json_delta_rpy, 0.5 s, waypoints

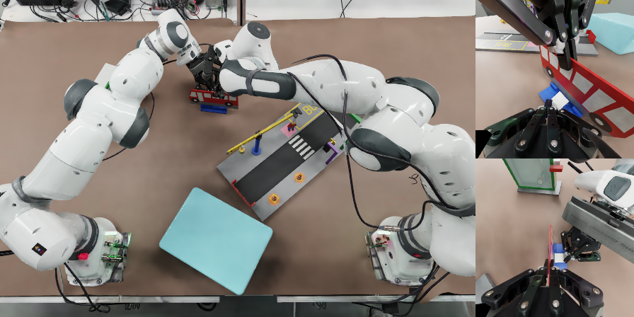R 520 108 117, 1 40 -91, 99 -13 -5, 4. L 571 118 27, -53 -50 -69, -68 73 0, 0. Camera -80 21 1045, 34 1 -94, 0 -100 -1

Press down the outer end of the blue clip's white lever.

{"right": {"position": {"x": -1.1, "y": 2.0, "z": -10.9}, "rotation": {"roll": 0.2, "pitch": -0.2, "yaw": 0.2}, "grip": 0.00}, "left": {"position": {"x": -2.4, "y": 2.7, "z": -5.4}, "rotation": {"roll": 0.4, "pitch": 0.2, "yaw": -0.4}}}
